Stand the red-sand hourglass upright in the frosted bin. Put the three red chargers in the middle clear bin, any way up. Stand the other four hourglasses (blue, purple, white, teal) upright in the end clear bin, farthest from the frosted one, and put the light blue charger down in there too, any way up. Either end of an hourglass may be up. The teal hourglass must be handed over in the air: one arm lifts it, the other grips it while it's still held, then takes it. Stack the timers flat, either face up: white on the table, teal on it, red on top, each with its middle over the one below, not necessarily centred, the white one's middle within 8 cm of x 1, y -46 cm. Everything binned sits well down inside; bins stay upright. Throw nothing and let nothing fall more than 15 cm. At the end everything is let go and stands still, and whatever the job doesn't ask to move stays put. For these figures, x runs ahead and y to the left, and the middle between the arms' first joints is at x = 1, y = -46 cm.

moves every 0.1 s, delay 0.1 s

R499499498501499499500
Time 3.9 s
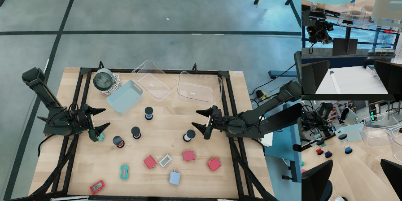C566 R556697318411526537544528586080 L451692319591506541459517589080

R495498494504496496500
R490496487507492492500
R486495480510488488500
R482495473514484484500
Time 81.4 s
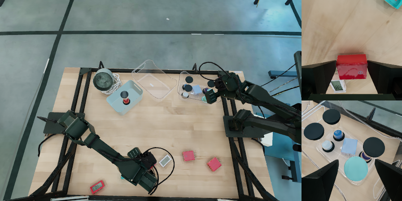C566 R584699360470579553587500549060 L494731264526594520441499581054

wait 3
L502481499499500499490
L503438498497500495490
L500403500496500491490
L496414503496500492490
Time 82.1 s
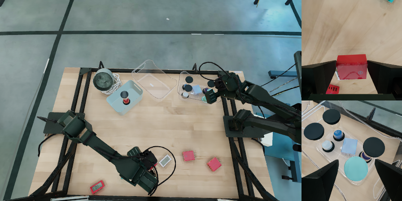C566 R584699360470579553587500549060 L495717264530594518441503581054

L497459503498500496490
L499493501
L500502499
hold
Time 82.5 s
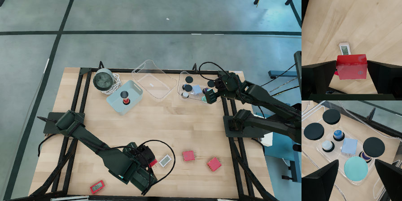C566 R584699360470579553587500549060 L495700264535592515442508581054

hold
L502501504
L509501514
L518501529500498501490
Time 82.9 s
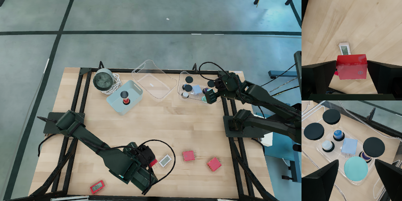C566 R584699360470579553587500549060 L495701265535593515442508581054

L526500545501497501490
L531500559501496501490
L532500572501496500490
L530500584501496500490
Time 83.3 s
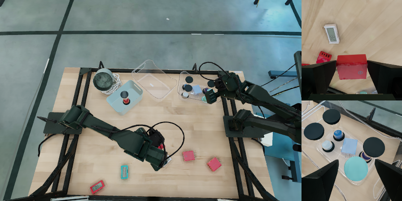C566 R584699360470579553587500549060 L506701285533593517438507578054

L526500594501496500490
L519500600502496500490
L511500605502495500490
L502499606503495500490
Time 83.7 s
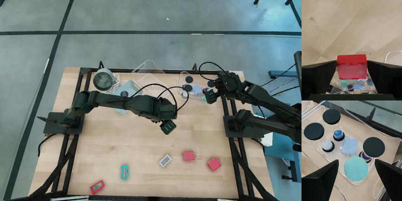C566 R584699360470579553587500549060 L515701323531593520433506574054

L494498603503496499490
L487498597503496499490
L481499588503497499490
L478498576503497499490
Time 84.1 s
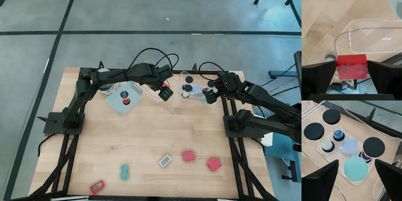C566 R584699360470579553587500549060 L511701364531592525428505570054

L479499562503497500490
L483498544
L490499525
L496500509
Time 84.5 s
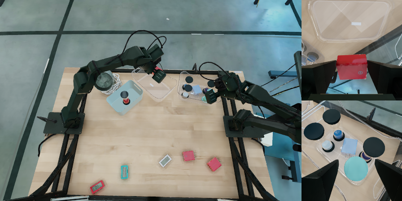C566 R584699360470579553587500549060 L504701387530591529426503567054

L500500501
hold
hold
hold
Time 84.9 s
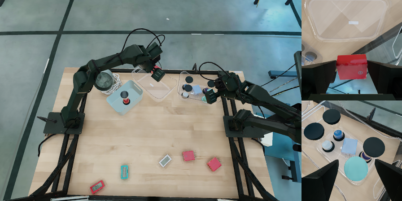C566 R584699360470579553587500549060 L503701388530591529426503568054

hold
L503516501500500501490
L505556502498500505490
L501588501495499508490
L497578498495500508490
L498537499498500504490
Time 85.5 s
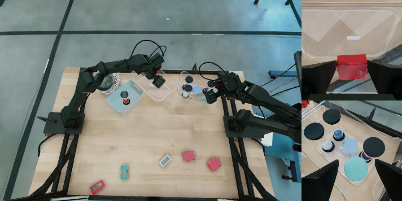C566 R584699360470579553587500549060 L503724387523594525426500568054

L501505500
hold
hold
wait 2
L500500500500500500520
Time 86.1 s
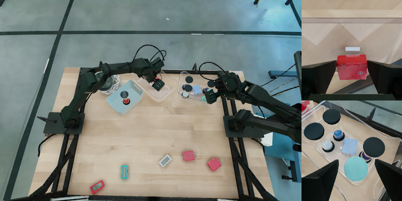C566 R584699360470579553587500549060 L503729387522595524426500567055

L500500500500500500520
L500500500500500500518
hold
hold
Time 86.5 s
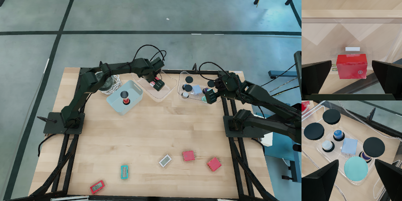C566 R584699360470579553587500549060 L503729387522595524426500567073

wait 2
L499494500
L499488500
L500485500
L500485500
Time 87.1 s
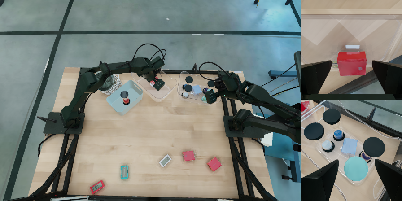C566 R584699360470579553587500549060 L503726387522595524426500567073

L499485500
L499485499
L499486500
L500491500
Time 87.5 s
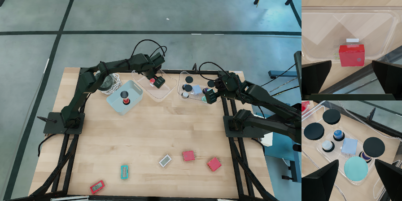C566 R584699360470579553587500549060 L503720387522595524426500567073

L500490500
L500488500
L500486500
L499486499
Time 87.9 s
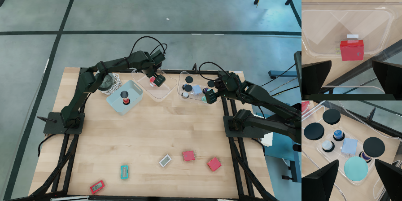C566 R584699360470579553587500549060 L503715387522594524426500567073

L499485499
L500486500
L500485500
L500492500
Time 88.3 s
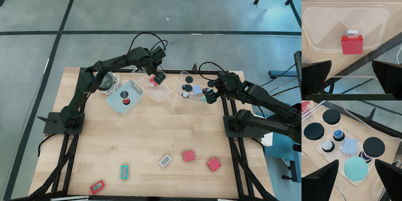C566 R584699360470579553587500549060 L503709387522594524426500567073

hold
hold
hold
hold
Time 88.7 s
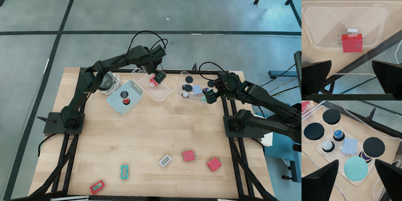C566 R584699360470579553587500549060 L503707387522594524426500567073

R496500499499498499500
R484499496499491499500
R467497490499482498500
R450496483499473497500
R437497472499467497500
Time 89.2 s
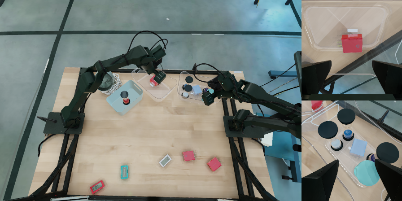C566 R576699357464581546578499563060 L503707387522595524426500567073

R429500460499461496500
R424504445499457496500
R424509430499454496500
R429515416499453497500
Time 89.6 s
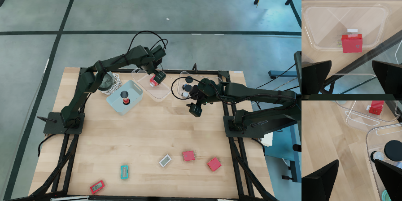C566 R548700338450584520532497595060 L503708387522595524426500567073

R440521404499453497500
R454525399500455498500
R469527399500459498500
R482528406500464498500
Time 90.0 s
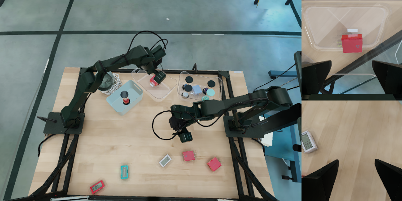C566 R527709300452587486469498595060 L503708387522595524426500567073

R492525420499470499500
R499520440499477500500
R501512464500487500500
R501505485500495500500
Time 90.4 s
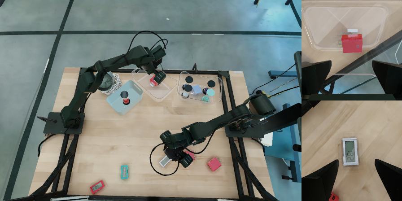C566 R525719271462587468436500576060 L503708387522595524426500567073

R500500497
hold
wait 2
R495509496
R486527488
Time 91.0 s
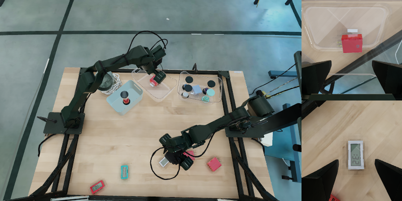C566 R524720269463587468434500575060 L503708387522595524426500567073

R485533487
R492519493
R498504498
hold
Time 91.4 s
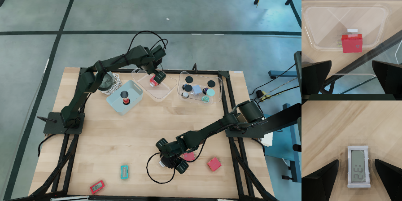C566 R521729265463587467434500575060 L503708387522595524426500567073

hold
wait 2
R500500500500501500460
R500500501500501500460
R500501500500500500460
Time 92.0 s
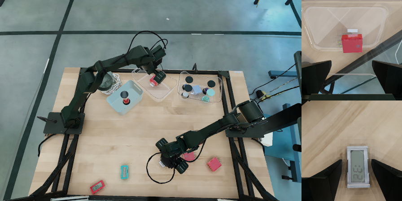C566 R520729265463587468434500575041 L503708387522595524426500567073

R499500500500500500467
R500500500500500500467
R500500500500500500467
hold
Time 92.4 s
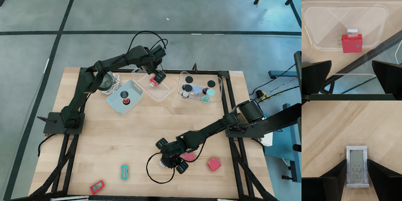C566 R520729265463587468434500575033 L503708387522595524426500567073

hold
R500494500
R501488500
R500485500
R500485500
R500490500
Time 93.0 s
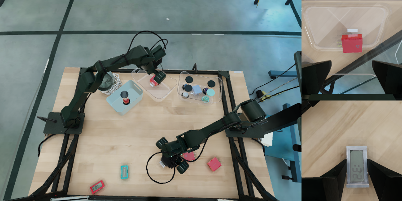C566 R520725265463587468434500575033 L503708387522595524426500567073

R500496500
hold
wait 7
R492500514500506500490
R475501549500522499490
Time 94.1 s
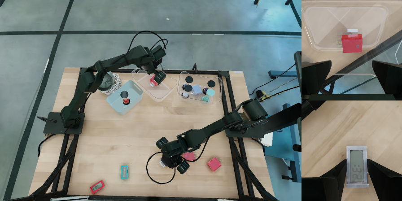C566 R520723266463587468435500576033 L503708387522595524426500567073

R460500591500539499490
R460501617500549500490
R472500614500546501490
R487500580500531501490
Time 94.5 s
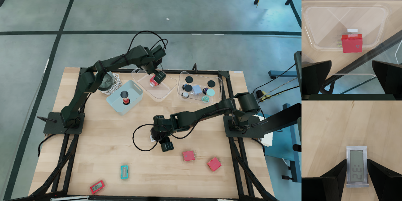C566 R506723302452588491482500598033 L503708387522595524426500567073

R496500534500513500490
R499499505
R499499498
hold
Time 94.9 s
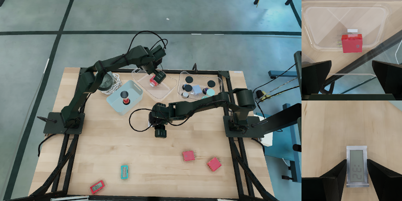C566 R504723316452587501501500600033 L503708387522595524426500567073

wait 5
R500505500
R500516500
R500520500
R500512500
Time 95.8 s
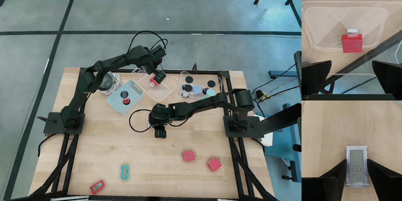C566 R503727316451587501501500600033 L503708387522595524426500567073

R500503500
hold
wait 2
L496495500
L485482500501501499500
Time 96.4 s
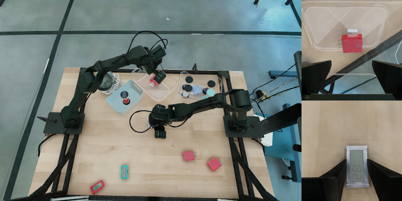C566 R503729316452587501502500600033 L503707387522595524426500567073

L468466501501502498500
L454454499501503498500
L445449496502504497500
L439452490503504497500
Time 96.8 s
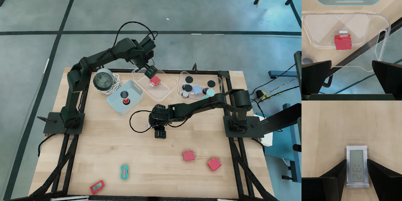C566 R504729316452588501502500600033 L489693388525594525428501569073

L440459486503504497500
L446468484502503498500
L457478486502503499500
L473488490
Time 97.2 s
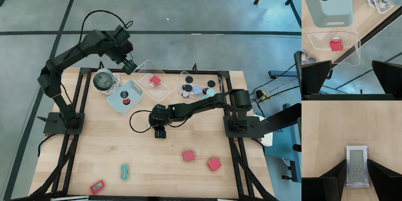C566 R504729316452588501502500600033 L467677383530592527431501573073

L489495495
L498499498
hold
hold
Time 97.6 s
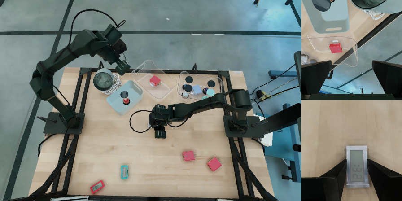C566 R504729316452588501502500600033 L462675381530591527433500574073

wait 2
R500500500500500500540
R500499500500500501540
R500500500500500500538
R500501500500500500518
R500500500
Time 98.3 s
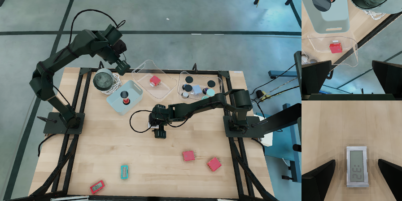C566 R503728316451587501502500600073 L462675381530591527433500574073

hold
hold
hold
R500494500
R500488500
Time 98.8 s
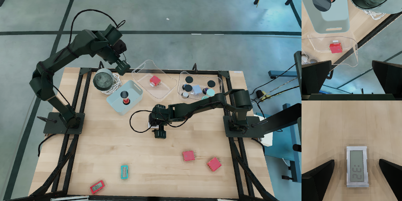C566 R503728316451587501502500600075 L462675381530591527433500574073

R500485500
R500484500
R501487500
R500493500
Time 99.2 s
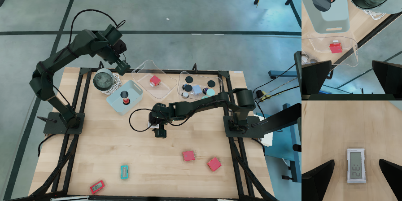C566 R503723316451587501502500600075 L462675381530591527433500574073

R500497499
hold
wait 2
R502499494499499499500
R509499478498496497500
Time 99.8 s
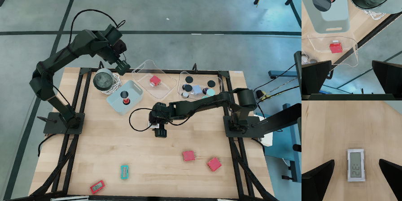C566 R504722316451587501501500600075 L462675381530591527433500574073

R521500456498493494500
R535500437498489491500
R549500428498487488500
R563500425499485486500
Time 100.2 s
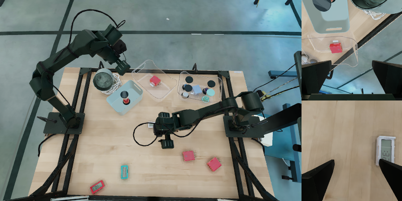C566 R514721297460591493490503599075 L462675381530591527433500574073

R576499429501484485500
R584498438503483485500
R589497450505483485500
R589497463506483486500
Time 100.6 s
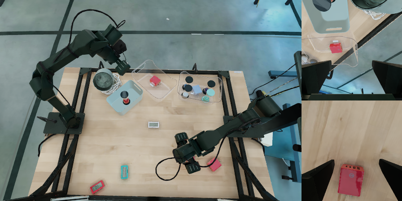C566 R544720269481597488468505595075 L462675381530591527433500574073

R583496477507485488500
R573496489508487490500
R560496497507489493500
R544497501506491495500
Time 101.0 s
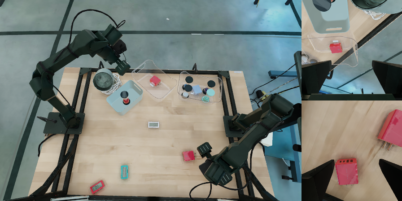C566 R576718260498600496450502587075 L462675381530591527433500574073

R526498503504495497500
R510499502
R502500501
hold
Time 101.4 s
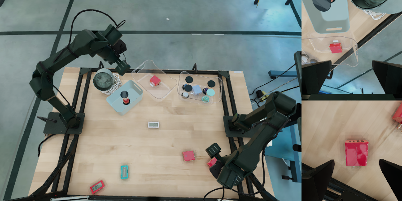C566 R585717261502600500444501583075 L462675381530591527433500574073

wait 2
R499512500
R498533500
R499539501
R500522501
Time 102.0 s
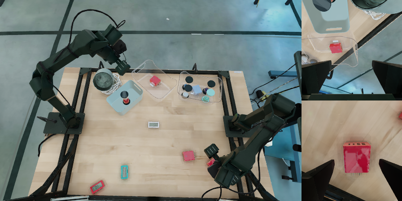C566 R585725261502600500445501583075 L462675381530591527433500574073

R500505500
hold
hold
hold
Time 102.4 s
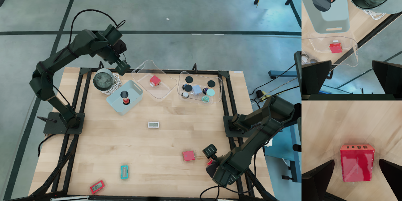C566 R585728261502600500445501584075 L462675381530591527433500574073

hold
R500501500500500500460
R500501500500500500460
R500500500500500500460
R500500501500500500460
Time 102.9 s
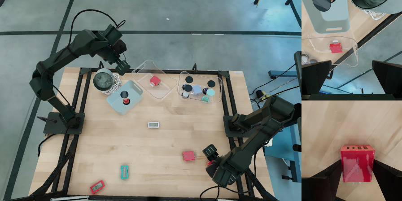C566 R585728261501600500445501583048 L462675381530591527433500574073

R500500500500500500460
R501500500500500500460
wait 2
R500494500
R500488501
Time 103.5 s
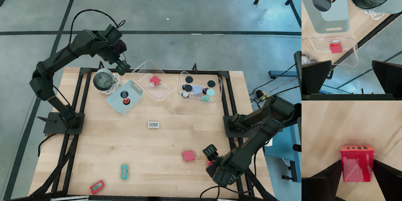C566 R585728261501600500445501583048 L462675381530591527433500574073

R500484499
R499485499
R499490499
R500495500
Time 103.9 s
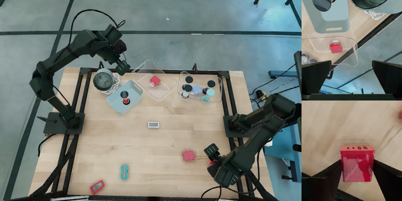C566 R585723261502600500445501583048 L462675381530591527433500574073

hold
hold
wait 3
R497499499
R489497500499503501490
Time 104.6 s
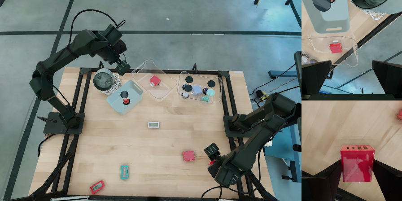C566 R585722261501600500445501583048 L462675381530591527433500574073

R476493500498508501490
R464490503499512502490
R453486506498515503490
R445483513498518504490
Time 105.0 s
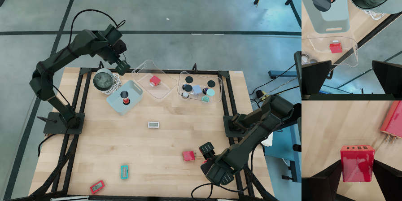C566 R574719262499600498455501590048 L462675381530591527433500574073

R437481522498520504490
R431480532498522505490
R428479544499524505490
R429478557499525506490
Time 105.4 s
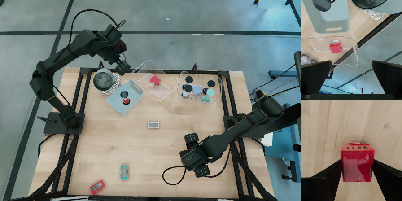C566 R547711272492600496483502599048 L462675381530591527433500574073

R432477570499526506490
R440478580500526506490
R449478589501526506490
R460480596501526506490
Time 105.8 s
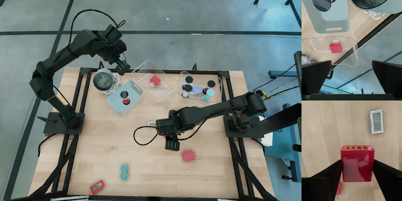C566 R520702302483599500519503598048 L462675381530591527433500574073

R470481598501525506490
R482483596502524505490
R493484591502522504490
R501486584502519503490
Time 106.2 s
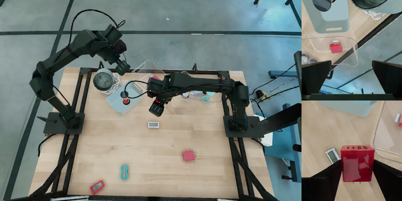C566 R509695341478597509551504586048 L462675381530591527433500574073

R506488573502516503490
R509491559502513502490
R509494542502510502490
R506497524501506501490
